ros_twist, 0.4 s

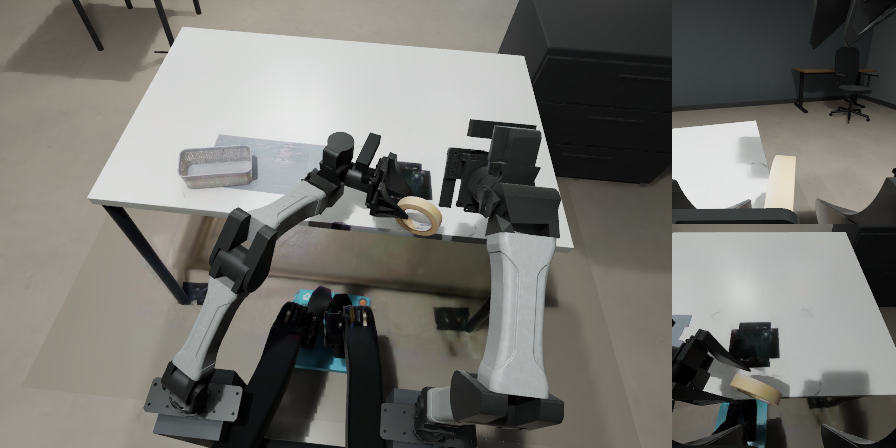R 345 -258 239, 77 -2 -64, -2 -100 1, 74. L 429 -173 84, -27 -96 0, -96 27 2, 61. Camera -113 -44 820, 54 3 -84, 10 -99 3

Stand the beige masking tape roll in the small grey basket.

right_twist: {linear: {x: 0.000, y: 0.000, z: 0.000}, angular: {x: 0.00, y: 0.00, z: 0.00}}
right_gripper: {position: 0.074}
left_twist: {linear: {x: 0.002, y: 0.001, z: 0.005}, angular: {x: -0.01, y: -0.01, z: 0.00}}
left_gripper: {position: 0.000}
